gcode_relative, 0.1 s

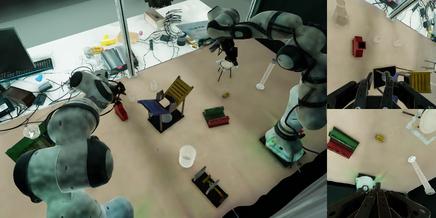R 449 -488 310, -52 -27 -81, 41 -91 3, 0. L 566 223 296, 23 -51 -83, 14 -82 55, 35. Camera -189 381 1154, 52 -29 -80, -49 -87 0

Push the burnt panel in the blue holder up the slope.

T1 G91 G1 X0.4 Y8.1 Z0.8 A0.2 B-0.4 C-0.1 S0.0
T2 G91 G1 X-6.1 Y-1.8 Z-0.8 A-1.2 B-0.1 C-0.3 S34.0
